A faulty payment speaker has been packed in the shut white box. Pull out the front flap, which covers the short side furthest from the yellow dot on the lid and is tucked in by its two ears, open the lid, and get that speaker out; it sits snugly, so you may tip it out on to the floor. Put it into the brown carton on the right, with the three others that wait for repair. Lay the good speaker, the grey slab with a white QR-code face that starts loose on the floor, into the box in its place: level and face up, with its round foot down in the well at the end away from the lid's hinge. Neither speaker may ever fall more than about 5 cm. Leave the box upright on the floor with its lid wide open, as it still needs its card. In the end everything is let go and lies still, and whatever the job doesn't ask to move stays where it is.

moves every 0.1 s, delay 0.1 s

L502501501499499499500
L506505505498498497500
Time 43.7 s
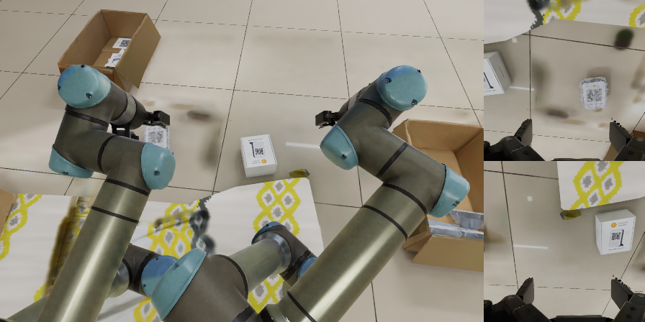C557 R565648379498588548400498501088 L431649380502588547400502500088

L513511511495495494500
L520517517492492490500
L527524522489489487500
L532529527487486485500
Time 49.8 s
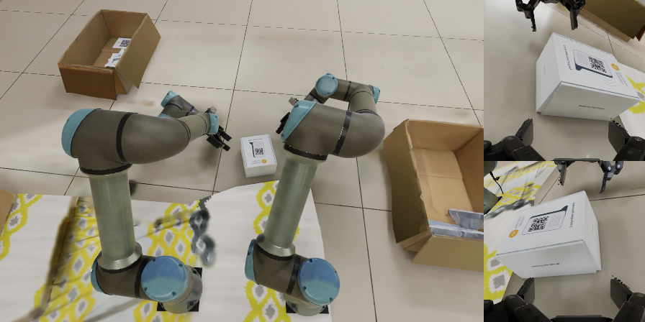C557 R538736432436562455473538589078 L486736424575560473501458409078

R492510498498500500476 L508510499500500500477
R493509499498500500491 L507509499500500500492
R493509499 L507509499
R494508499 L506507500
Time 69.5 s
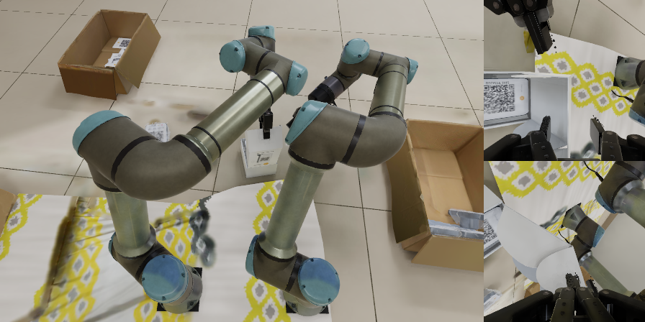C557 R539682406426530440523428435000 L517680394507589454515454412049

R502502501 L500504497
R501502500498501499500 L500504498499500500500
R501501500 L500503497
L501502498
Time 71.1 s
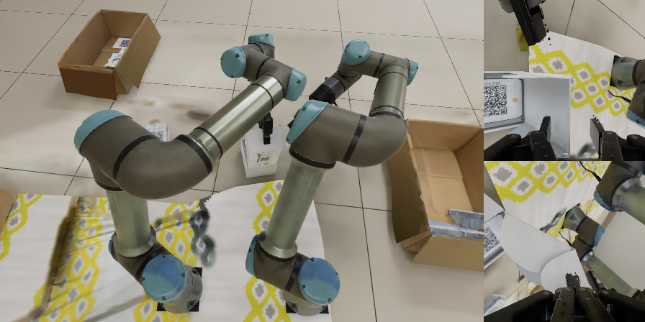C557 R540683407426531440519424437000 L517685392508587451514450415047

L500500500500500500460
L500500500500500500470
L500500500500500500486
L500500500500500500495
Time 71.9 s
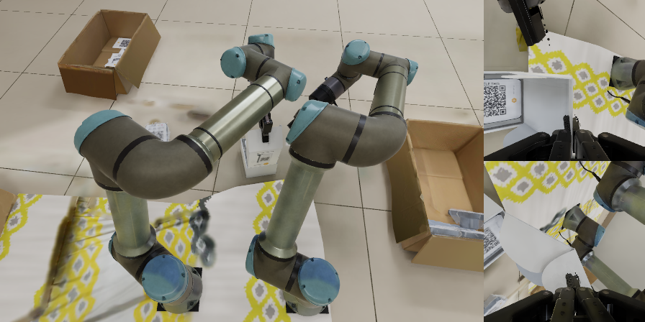C557 R540683407426531440519424438000 L517685391508586450514450415002

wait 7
R503505502495503497500 L498496504499505500498
R506509504491504493500 L497492509499510500498
R508513505488506491500 L497489512498514500498
R508512505489505491500 L497489512498514500498
R509513505489505491500 L498489512498515500498
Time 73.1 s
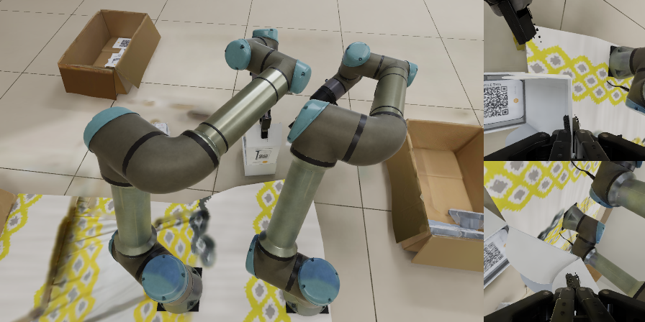C557 R542686408425530441509417445000 L516682394501586449504449414002

R509512505489505491500 L498490512499514500498
R509513505489505491500 L498490512499514500498
R508512505489505492500 L497490512498514501498
R508513506489505492500 L498489512498515501498
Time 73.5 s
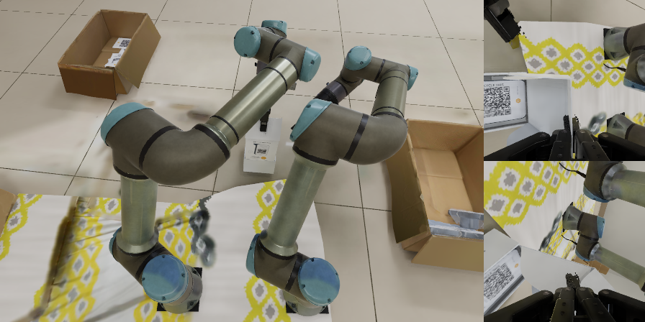C557 R545691410425530441497409458000 L515678399492585448489447416002

R509512505489505491500 L498489512498515501498
R509513505488506491500 L498489512499514500498
R509512505488505491500 L497490512498514500498
R508513506489505491500 L497490512498514500498
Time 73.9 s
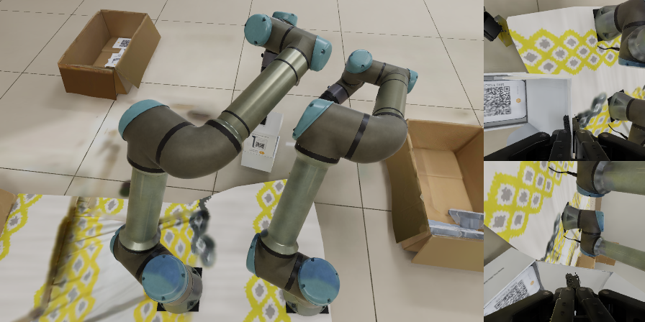C557 R547696411425530441484405472000 L514674403481584449474445420002

R508512506489505491500 L497490512498515500498
R508512505489505491500 L498490511499514500498
R509512505488506491500 L497490511499515501498
R509513505488506491500 L496490511498515501498
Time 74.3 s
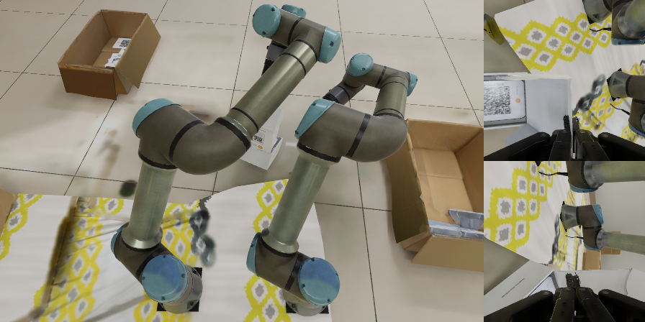C557 R550700413425530442472405487000 L513670408472583452460444428002

R508512505489505492500 L496491511498514501498
R508512505488505491500 L495492510498515501498
R508512505487505490500 L495492511499516501498
R507511504489505491500 L495493509499514501498
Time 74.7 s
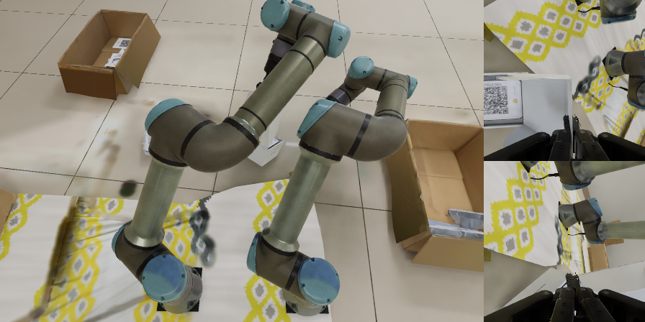C557 R553704415424530442461408504000 L511667412461581456448442438002

R506511505489505491500 L494494509499514501498
R507511505487506490500 L493494509498516502498
R506509504489505492500 L494495507498514501498
R506509504489505492500 L493495507498515501498
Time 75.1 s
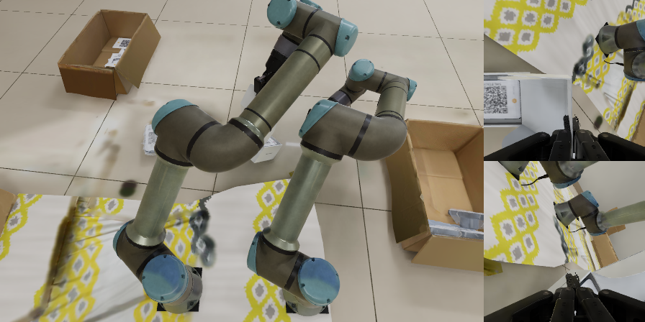C557 R555708417424530443451415521000 L508665416452580464438440450002

R506511505487506490500 L491495507499517501498
R507514506483508487500 L488493509499521502498
R506513506483508487500 L487494509499521503498
R506512506483508487500 L486495508499521503498
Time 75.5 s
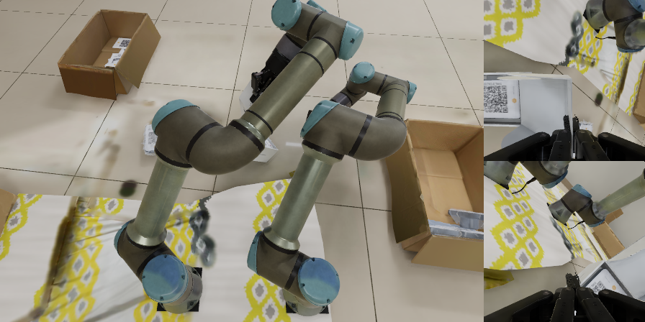C557 R557712418424530443444426536000 L505663418445579472431438463002

R506511506482508487500 L486495507499522502498
R505511506482508488500 L486495507499521502498
R504511505483507488500 L486495507499521502498
R504511505483507488500 L486496508499521503498
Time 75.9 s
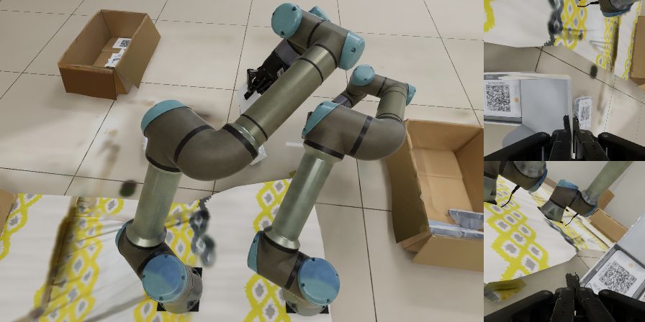C557 R559716421423530444437449559000 L500662422436576489425435487002

R504510505483507487500 L486496507499522503498
R503507504487506491500 L497499504499514502498
R502504502492504494500 L507502501500506501498
R501503501496502497500 L515505499
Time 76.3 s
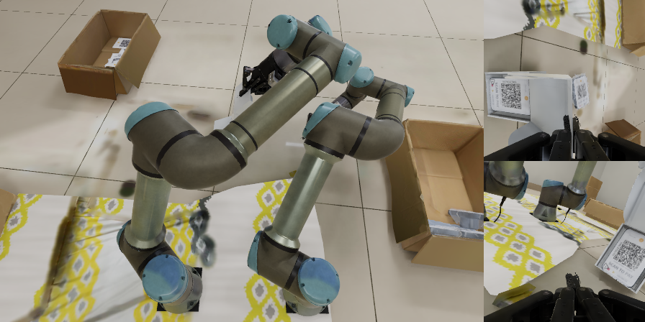C557 R560719422423530444437470571000 L497661424433574503426432504002

R501503501496502497500 L516506499
R501503502496502497500 L516505499
R501503502495502497500 L516506499
R502503502496502497500 L516507498
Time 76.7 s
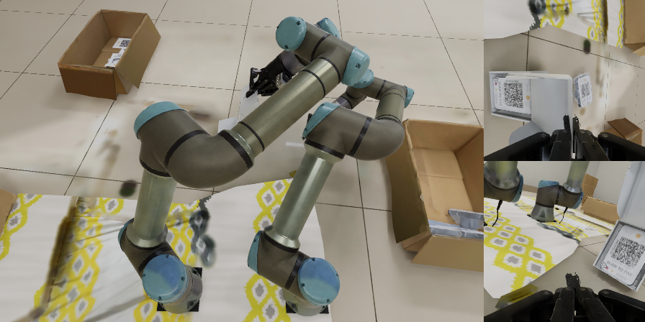C557 R560720422423530444437476574000 L502662424432574504426432504002

R501502501496502497500 L516508498
R501502501496502497500 L516507498499499501498
R501502501495502497500 L515506498
R501502501495502497500 L516506498
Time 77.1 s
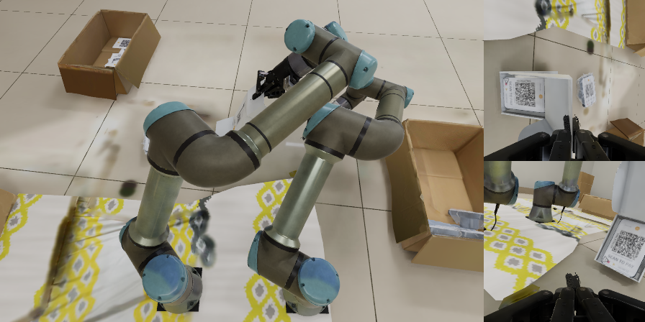C557 R560721423422530444438483577000 L508665424432573503427432504002

R501502501496502497500 L516506498
R501502501496502497500 L516506499
R501503502496502497500 L516506499
R501503501495503497500 L516506499500500501498
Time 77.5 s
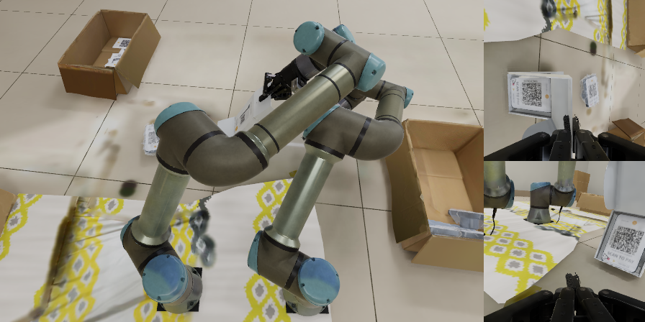C557 R561722423422530444439489579000 L513667423432573503427432504002

R501502501496503497500 L516506498
R501502501496502497500 L516505498500500500498
R501502502496502497500 L516504499500500498498
R501502502495502496500 L517503499500500497498
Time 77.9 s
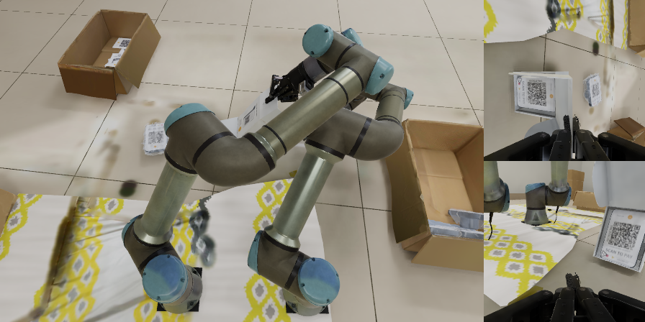C557 R561723424422530445441495581000 L518668423431573503428431504002

R500503501495502497500 L517503499500500497498
R501503501496502497500 L517503499499500497498
R501503501496502497500 L517503499499500497498
R501502501496502496500 L517503498499500497498
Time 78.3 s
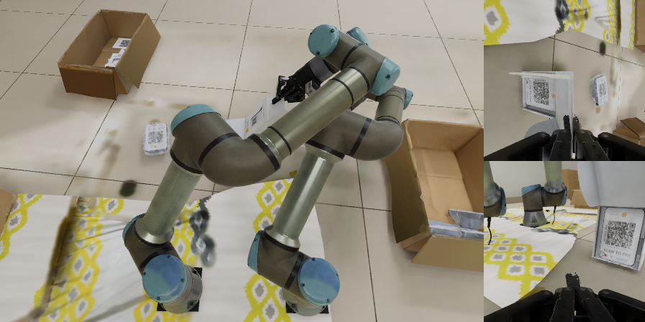C557 R561724424422530445443503582000 L525669423434575503425434504002

R501502501495502497500 L516503498500500497498
R501502501496502497500 L517502499500500497498
R501502501496502497500 L517501499500500496498
R501502501496502497500 L517501499500500496498
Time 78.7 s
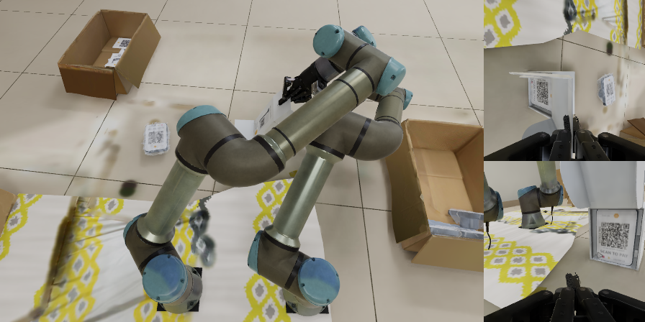C557 R561725425422530445446510583000 L531670422437578503422437504002

R501501501496502497500 L514501498499500496498
R501501501497502498500 L514501499499500496498
R501502501497502498500 L512501499499500497498
R501502501497501498500 L511501499500500497498
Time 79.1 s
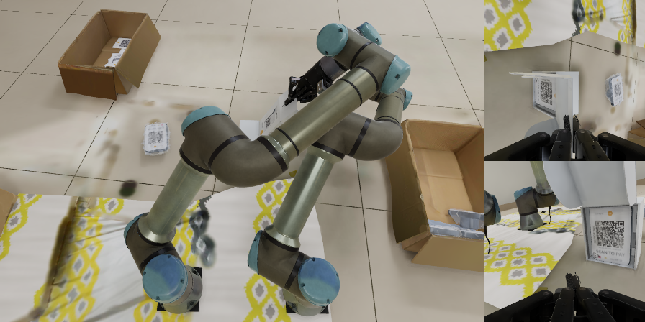C557 R562725425422530446448516584000 L536670422441581503419441504002

R500502501497501498500 L510501499
L510501499500499497498
R500501501498501499500 L509500499
L507501499
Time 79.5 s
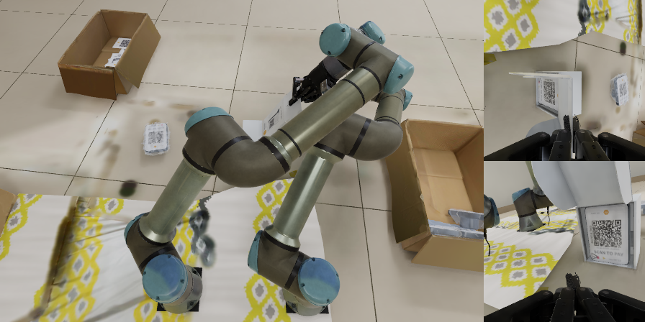C557 R562726425422530445449519584000 L539670422443582503418443504002

R500501501498501499500 L506501500500500499498
L506501499500500498498
R500501500498501499500 L505501499
R501502501496502497500 L503500499
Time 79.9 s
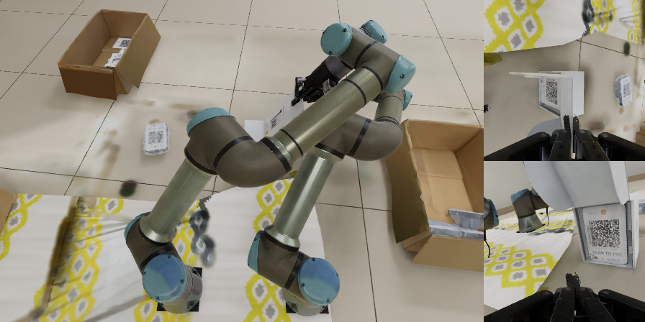C557 R562726425422530446450521584000 L541671422445583503417445504002

R501503501494503496500
R501504502494503495500
R501503502495502496500
R501503502495502496500
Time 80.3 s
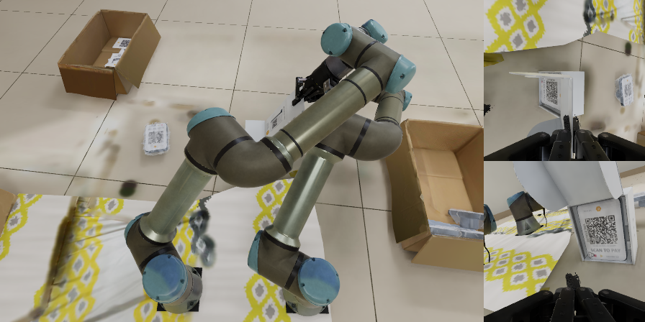C557 R562727426422530446454529584000 L542670422445584503416445504002

R501503501495502497500
R501502501496502497500
R501502501496502497500
R501502501496502497500
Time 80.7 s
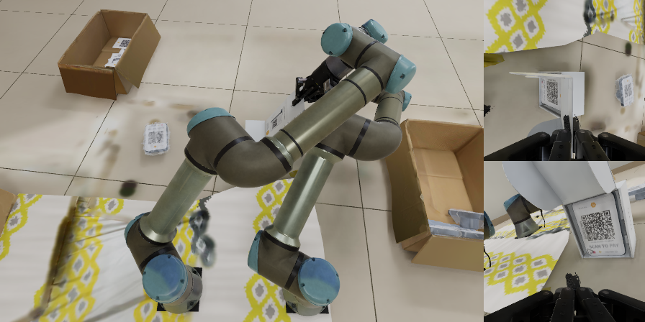C557 R562728426422530446456535583000 L542670422445584503416445504002

R501502501495502497500
R502503502495502497500
R502503502495502496500
R502503502496502496500
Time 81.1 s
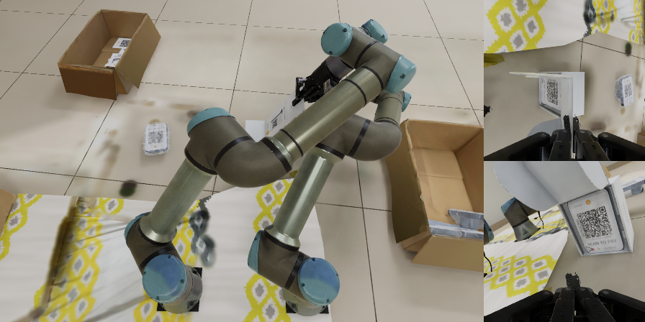C557 R562728427421530446459541582000 L542670422445584503416445504002

R501503501496502496500
R501502501496502497500
R501501500497501498500
hold
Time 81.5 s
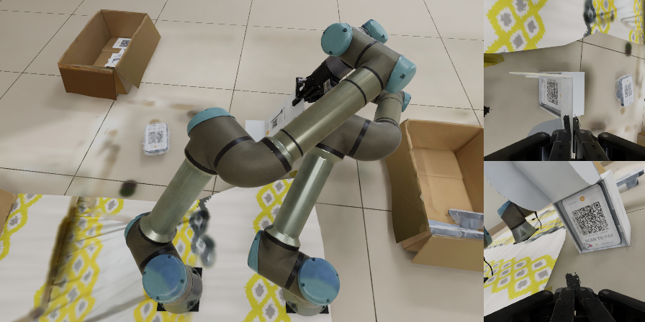C557 R562730427422531446464547580000 L542670422445584503416445504002

hold
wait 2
R495501498 L500500500500500498498
R490503495500498500500 L500500500499500496498
R485504493500497500500 L499500500499500495498
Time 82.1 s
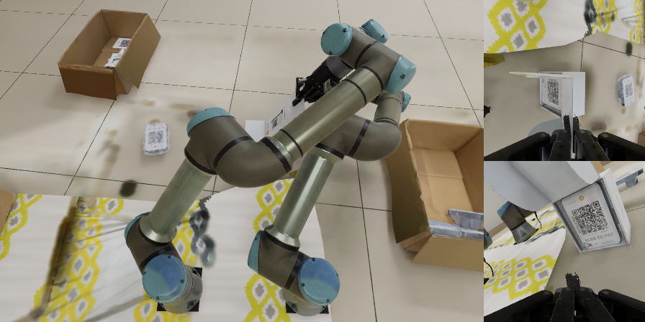C557 R562730427422531446464548580000 L542670422446584503416446504002

R485503493500496500500 L499499500500500495498
R490501495 L499499500500500497498
R490501495500497500500 L499499500500500497498
R489501494501497500500 L499499501500500496498
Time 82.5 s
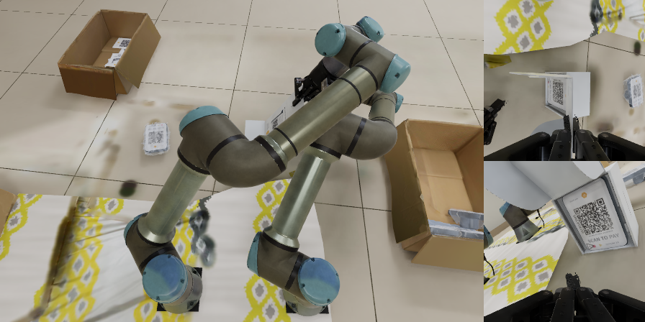C557 R557732424424530443461548578000 L542671422451587502413451504002

R485503493501496500500 L499499501500500495498
R485502493501496500500 L499499501500500495498
R489501495 L500499500500500496498
R490501495500497500500 L503500500
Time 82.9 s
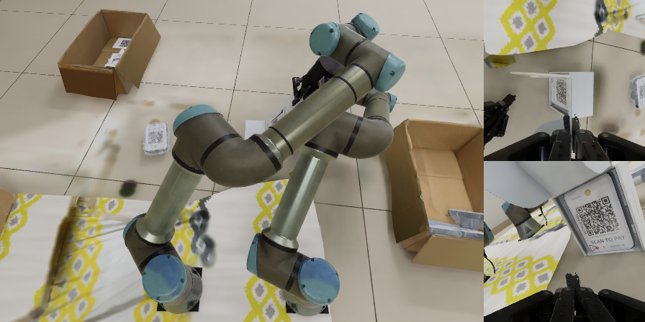C557 R553733422426531440457548577000 L542670422456590502411455505003

R489502494 L507500500
R485503493500496500500 L509500500
R485503493500496500500 L510500500
R490501496501497500500 L507500500
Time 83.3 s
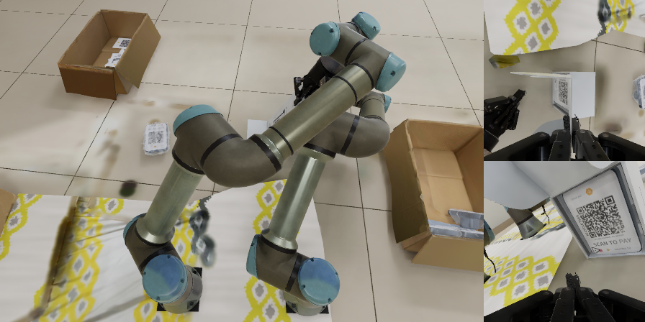C557 R548734420428530437454548575000 L544670422457590502410457505003

R495501497 L509501499500500498497
L511501499
L513501499500500497498
L511502500
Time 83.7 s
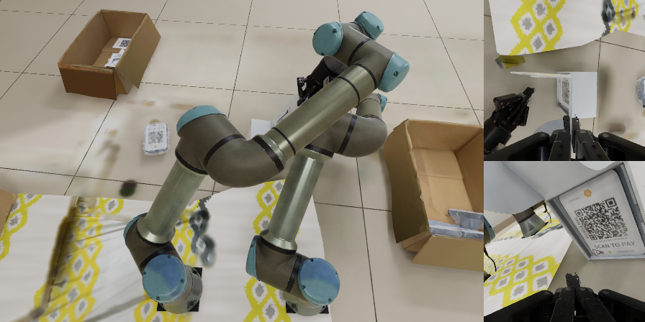C557 R547735419429531436453548574000 L547670421458591502409458505003

L510503500
L510503500500500498498
L508503500
L507502500
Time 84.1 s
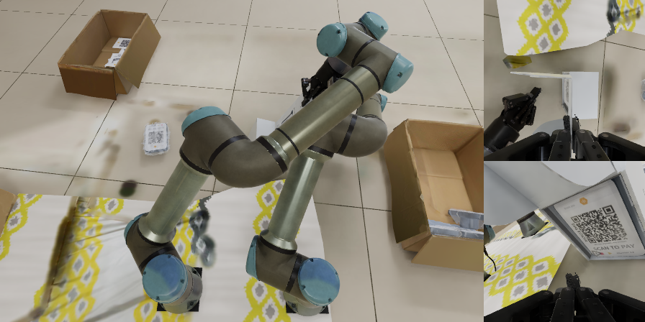C557 R546734419429531436453547575000 L551671421460592502408460505003

L506502500
L507502500500500499498
L506502499
L506502499500500498498
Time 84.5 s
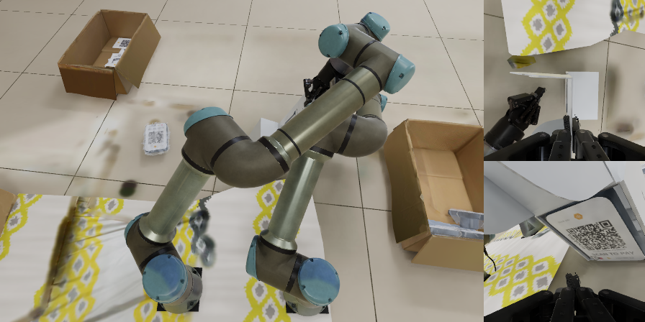C557 R546734419429531436453547575000 L553672421461592502408461505002

L505502500
L505502500500500498498
L504501500
L504501500500500498498
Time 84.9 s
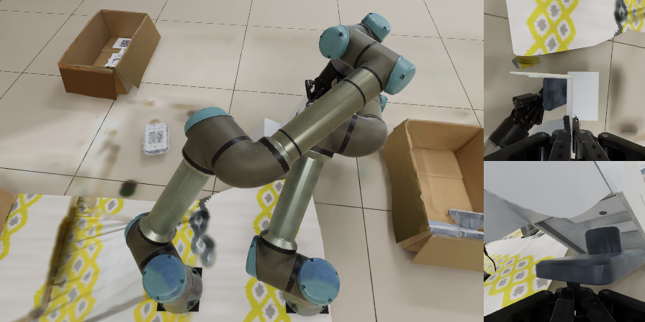C557 R546734419429531436453547575000 L555673421463593502407463505002

L503500500
L503500500500500498498
L502500500
L502500500500500498498
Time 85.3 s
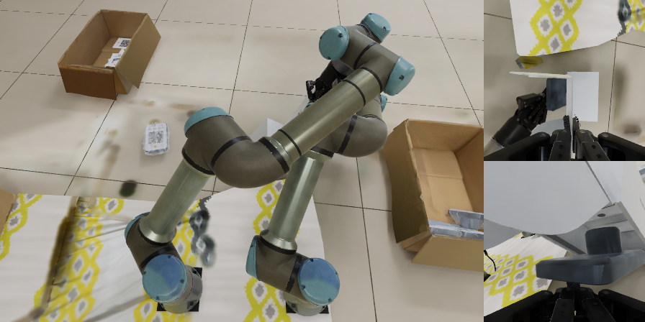C557 R546734419429531436453547575000 L556673421464593502407464505002

L502500500
L502500500500500498498
L502500500500500498498
L502500500500500497498
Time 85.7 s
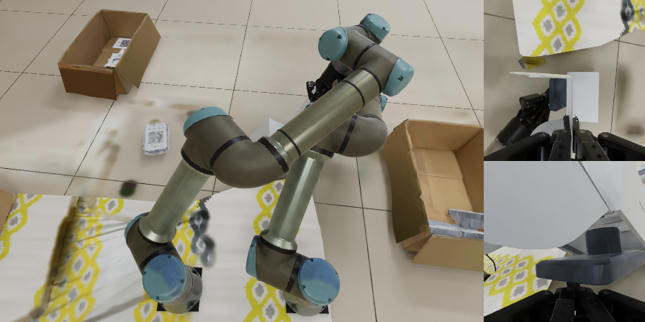C557 R546734419429531436453547575000 L557674421466594502406466505002

L502500500
L502500500
L502499501500499499498
hold
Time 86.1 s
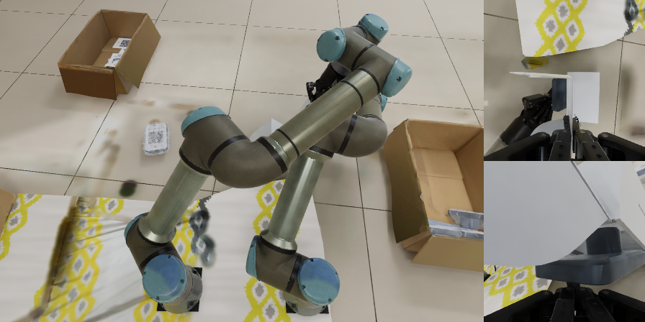C557 R546734419429531436453547575000 L557674421468595501405468505002

hold
hold
hold
R502502500 L494497500501500502498
R503504500 L488495501501500504498
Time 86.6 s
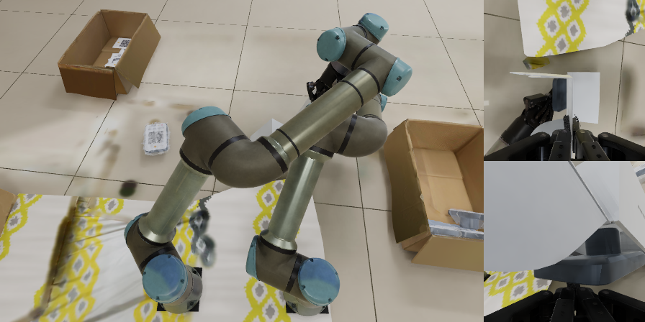C557 R546734419429531436453547575000 L558674421468595501405468504002

R504506500 L483493501501500506498
R505508500 L484493501500500506498
R505508500 L484494501500500506498
R505508500 L484495501500500506498
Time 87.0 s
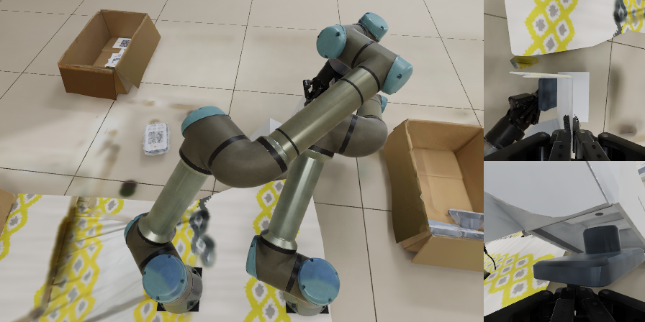C557 R547736419429531436453547575000 L552672421462592502408462504002

R504507500 L487496501500500505498
R504506500 L487494501500500504498
R505506500 L487494501
R505506500 L484493501501500502498
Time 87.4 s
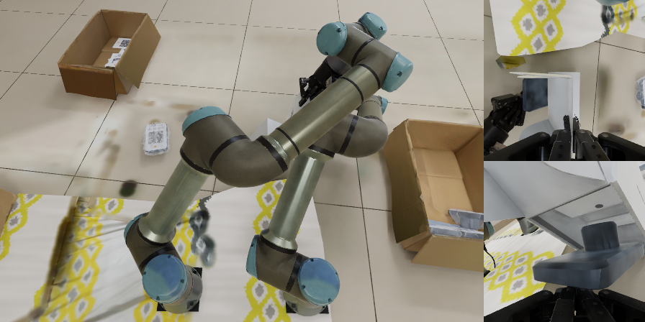C557 R549738419429531436453547575000 L547670421456590502410456504002

R505507500 L484492501
R505506500 L485491501501500502498
R505506500 L485491501
R505506500 L484491501
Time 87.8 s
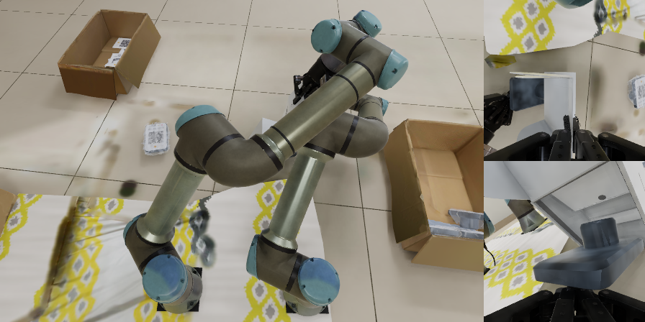C557 R550739419429531436453547575000 L542668422454589502411454504002

R505507500 L484491501500500501498
R504505500 L490494501
R504504501 L489496500
R505503501499499500500 L487497501500501501498
